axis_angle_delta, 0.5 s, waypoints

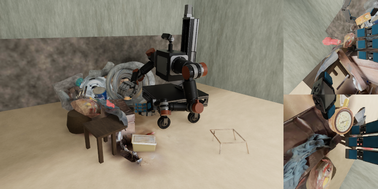R 483 23 365, 38 6 -92, -89 -26 -39, 45, tips -99 -59 140, -111 -129 142, -75 -130 133, -49 -146 130. L 444 276 313, 99 -2 14, -1 -100 -6, 96, tips -102 49 143, -130 164 143, -100 178 142, -70 190 140. Camera 943 1739 1035, -32 -88 -34, -94 34 0

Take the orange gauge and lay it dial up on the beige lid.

right position: 0.0 0.0 0.0; gripper: 4.3; thumb: 0.0 0.0 0.0; index: 0.0 0.0 0.0; ring: 0.0 0.0 0.0
left position: 9.1 -16.0 -1.2; rotation: 0.11 -0.99 -0.05 15.1; gripper: 8.9; thumb: 0.0 0.3 -0.1; index: 0.5 -0.8 0.1; middle: 0.5 -0.8 0.0; ring: 0.4 -0.8 0.0
